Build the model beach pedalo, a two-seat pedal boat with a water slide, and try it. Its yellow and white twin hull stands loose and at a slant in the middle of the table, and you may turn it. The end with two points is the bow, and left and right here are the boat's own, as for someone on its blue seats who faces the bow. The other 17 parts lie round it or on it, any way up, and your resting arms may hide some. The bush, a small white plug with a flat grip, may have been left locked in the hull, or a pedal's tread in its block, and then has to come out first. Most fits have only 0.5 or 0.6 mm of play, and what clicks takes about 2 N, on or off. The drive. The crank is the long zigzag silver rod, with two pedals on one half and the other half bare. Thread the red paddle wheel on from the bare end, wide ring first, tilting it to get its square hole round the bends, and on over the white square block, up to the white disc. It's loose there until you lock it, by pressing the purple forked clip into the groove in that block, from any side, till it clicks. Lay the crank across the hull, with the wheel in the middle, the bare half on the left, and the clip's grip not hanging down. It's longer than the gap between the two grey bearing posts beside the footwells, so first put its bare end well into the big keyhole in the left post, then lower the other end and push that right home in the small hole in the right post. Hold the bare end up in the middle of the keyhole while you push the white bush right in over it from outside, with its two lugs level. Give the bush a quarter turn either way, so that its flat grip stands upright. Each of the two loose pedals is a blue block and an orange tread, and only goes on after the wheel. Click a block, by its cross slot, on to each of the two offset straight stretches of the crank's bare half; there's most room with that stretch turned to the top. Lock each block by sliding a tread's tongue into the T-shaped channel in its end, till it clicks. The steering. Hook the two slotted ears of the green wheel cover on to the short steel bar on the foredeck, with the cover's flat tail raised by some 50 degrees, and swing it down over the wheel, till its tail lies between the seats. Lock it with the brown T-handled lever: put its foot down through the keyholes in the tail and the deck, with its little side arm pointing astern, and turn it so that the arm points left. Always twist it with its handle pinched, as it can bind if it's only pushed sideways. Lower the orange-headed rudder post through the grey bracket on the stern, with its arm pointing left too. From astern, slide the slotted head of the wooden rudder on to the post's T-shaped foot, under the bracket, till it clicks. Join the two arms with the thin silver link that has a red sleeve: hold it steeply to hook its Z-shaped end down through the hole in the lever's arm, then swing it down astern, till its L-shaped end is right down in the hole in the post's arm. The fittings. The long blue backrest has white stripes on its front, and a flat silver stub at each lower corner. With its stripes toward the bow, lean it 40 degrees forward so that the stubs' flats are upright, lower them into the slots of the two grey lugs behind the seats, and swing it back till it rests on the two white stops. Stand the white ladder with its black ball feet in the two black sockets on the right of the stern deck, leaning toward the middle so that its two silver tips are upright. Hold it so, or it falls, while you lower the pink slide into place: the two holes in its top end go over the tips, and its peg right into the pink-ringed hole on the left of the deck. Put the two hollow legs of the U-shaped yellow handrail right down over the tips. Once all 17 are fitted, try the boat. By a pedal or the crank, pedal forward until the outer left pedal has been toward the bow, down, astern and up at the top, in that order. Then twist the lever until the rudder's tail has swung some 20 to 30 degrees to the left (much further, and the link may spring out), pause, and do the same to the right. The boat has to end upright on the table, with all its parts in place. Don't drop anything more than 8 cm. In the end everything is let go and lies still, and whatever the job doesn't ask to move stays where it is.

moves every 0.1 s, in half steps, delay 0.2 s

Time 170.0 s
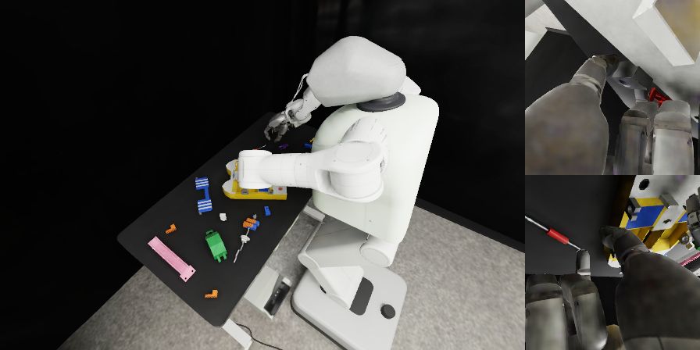C548 R517705496482596477577499436024e597598499 L537724445550587498504500600032e497631368

R507490523486520508500
R507490525486520508500
R504492516491512504500
R506492515491512504500
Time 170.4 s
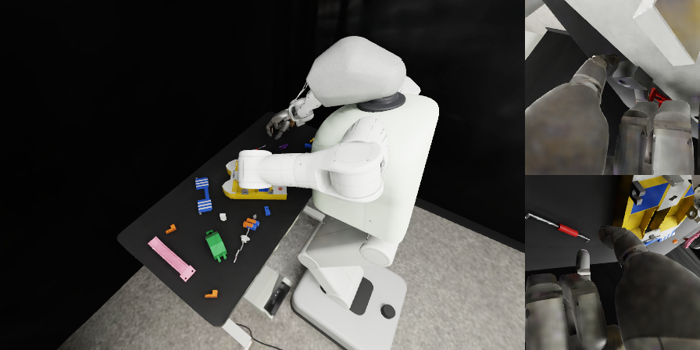C548 R518703501473592471567496426024e603600501 L537724445550587498504500600032e497631368

R508490521489516506500
R510490526488518507500
R505490519489514506500
R507490519491514505500
